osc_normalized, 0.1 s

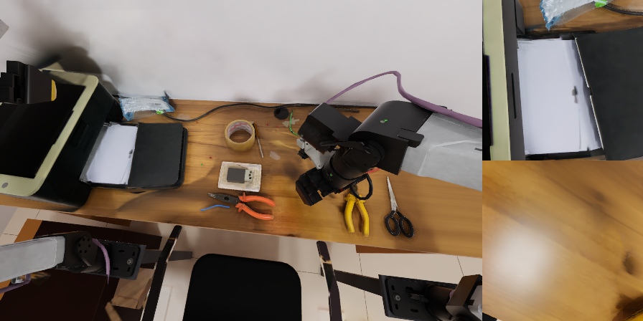R 216 -146 97, 2 3 -100, 54 -84 -2, 77. L 277 443 319, 48 1 -87, -2 -100 -3, 94. Camera 54 4 559, 42 10 -90, 11 -99 -6

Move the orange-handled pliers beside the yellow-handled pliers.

[-0.057, 0.160, -0.014, -0.004, -0.002, 0.251, -0.64, 0.000, 0.000, 0.000, 0.000, 0.000, 0.000, -1.00]
